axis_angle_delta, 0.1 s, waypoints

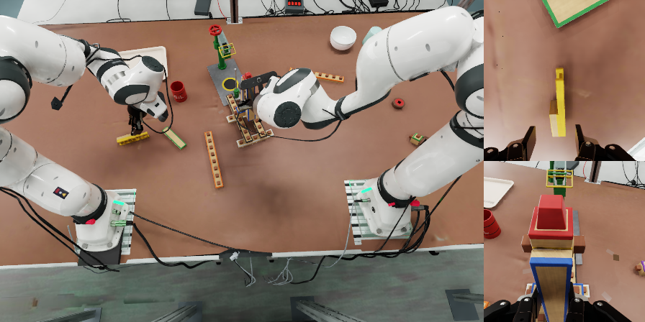R 342 -47 199, 67 21 -71, 30 -95 1, 32. L 314 432 81, -14 48 -87, -96 -27 0, 50. Camera -257 11 1030, 39 -1 -92, -5 -100 -1

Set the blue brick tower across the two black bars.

right position: 1.1 0.6 -0.7; rotation: -0.24 0.96 0.11 0.7; gripper: 0.0
left position: 0.0 0.0 0.0; rotation: -0.64 -0.77 0.04 0.6; gripper: 5.0
